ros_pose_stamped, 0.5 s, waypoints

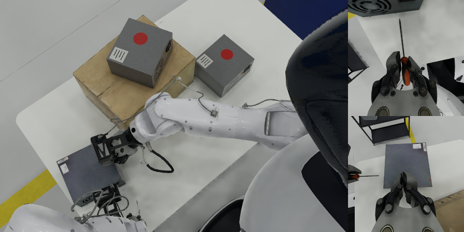R 449 228 118, 22 79 -57, 96 -27 -1, 0. L 286 288 67, 31 -8 -95, -30 -95 -2, 17. Camera 145 224 1082, 27 -23 -93, -66 -76 0
right_pose: {position: {x: 0.4488, y: 0.2284, z: 0.1183}, orientation: {x: -0.708, y: -0.531, z: -0.369, w: 0.284}}
right_gripper: {position: 0.0000}
left_pose: {position: {x: 0.2861, y: 0.2884, z: 0.0668}, orientation: {x: 0.976, y: -0.151, z: 0.159, w: 0.014}}
left_gripper: {position: 0.0169}

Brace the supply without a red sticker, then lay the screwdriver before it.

right_pose: {position: {x: 0.4533, y: 0.2245, z: 0.1103}, orientation: {x: -0.708, y: -0.533, z: -0.368, w: 0.281}}
left_pose: {position: {x: 0.2870, y: 0.2955, z: 0.0628}, orientation: {x: 0.976, y: -0.152, z: 0.158, w: 0.012}}
left_gripper: {position: 0.0000}
